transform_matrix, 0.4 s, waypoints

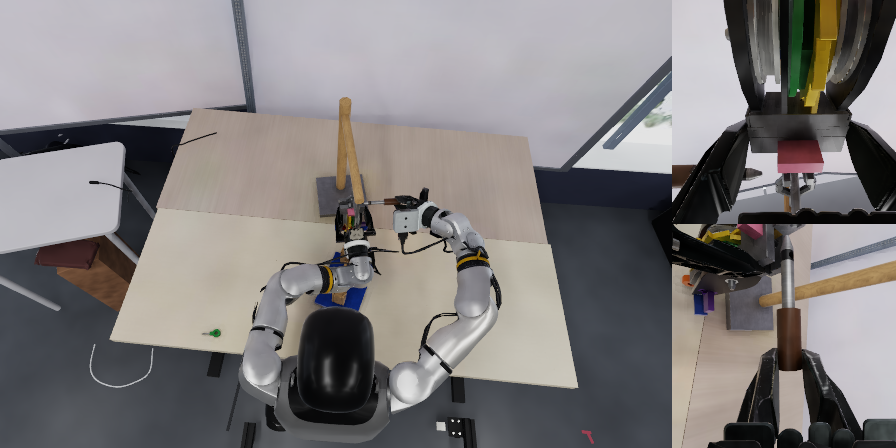R 435 -129 231, 64 58 -50, 58 6 81, 16. L 425 -18 191, 98 17 10, -17 98 1, 63. Camera -91 8 1041, 49 1 -87, 7 -100 2
right matrix: -0.503 0.582 0.639 0.435 0.810 0.060 0.584 -0.129 0.301 0.811 -0.501 0.231; gripper: 0.016
left matrix: 0.096 -0.174 0.980 0.425 0.027 0.985 0.173 -0.018 -0.995 0.010 0.099 0.191; gripper: 0.063

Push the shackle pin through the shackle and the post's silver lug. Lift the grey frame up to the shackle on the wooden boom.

right gripper: 0.000
left matrix: 0.104 -0.177 0.979 0.420 0.026 0.984 0.175 -0.018 -0.994 0.007 0.107 0.192; gripper: 0.046
